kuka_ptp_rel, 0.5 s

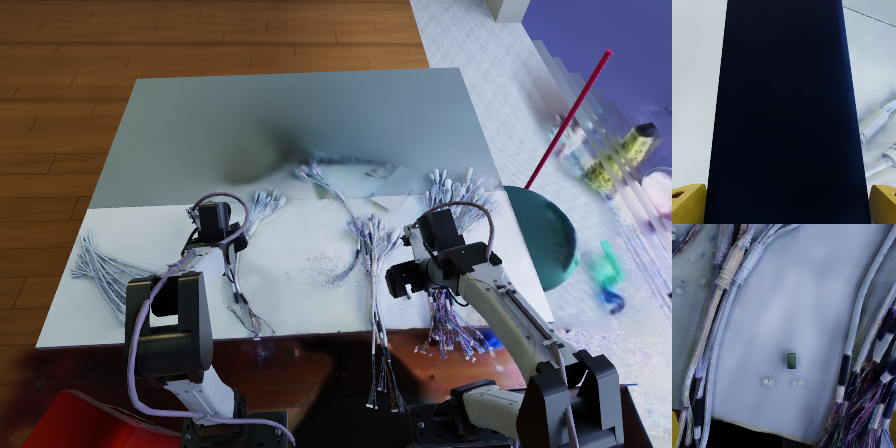R joints 12 71 51 -47 -1 -1, 273 -162 133, 38 12 -92, 25 -97 -2, 93. L joints 4 98 52 -3 -13 -17, 420 296 81, 62 27 -74, 43 -90 3, 69. Camera -113 25 908, 57 -2 -82, -5 -100 -1

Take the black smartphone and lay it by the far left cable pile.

R: PTP_REL {A1 -0.24, A2 -0.03, A3 -0.13, A4 0.02, A5 -0.31, A6 -0.22}
R: GRIP(94.0)
L: PTP_REL {A1 3.50, A2 9.05, A3 -4.13, A4 13.98, A5 2.42, A6 2.88}
L: GRIP(29.0)
